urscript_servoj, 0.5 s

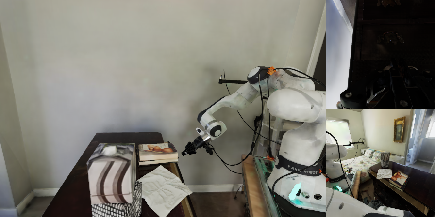R joints -86 70 39 -108 50 161 -144, 489 -330 -93, 69 35 -63, -45 89 1, 11. Camera 282 672 507, 34 -90 -26, -93 -37 5
servoj([-1.4967, 1.2263, 0.6782, -1.8793, 0.8710, 2.8071, -2.5085])
rq_move(224)

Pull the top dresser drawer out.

servoj([-1.4815, 1.2133, 0.6687, -1.8827, 0.8632, 2.8248, -2.4922])
rq_move(255)
